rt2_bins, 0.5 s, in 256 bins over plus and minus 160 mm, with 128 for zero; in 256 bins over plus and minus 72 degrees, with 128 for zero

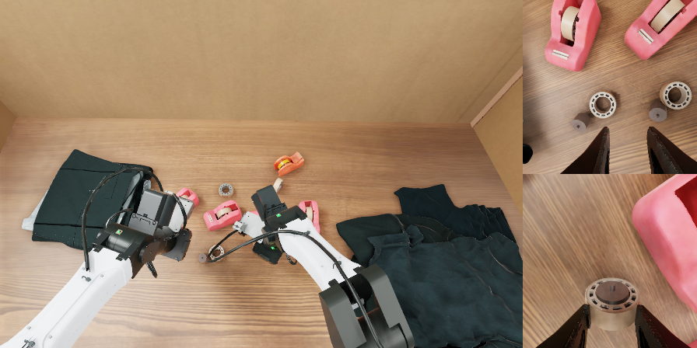R 328 -79 44, 12 14 -98, 87 -49 4, 34. L 323 138 129, 37 -12 -92, -32 -95 -1, 29. Camera 68 -48 889, 49 -1 -87, 0 -100 2

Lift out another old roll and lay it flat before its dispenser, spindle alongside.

0 125 124 125 156 113 126 166 128 128 128 128 128 128 172
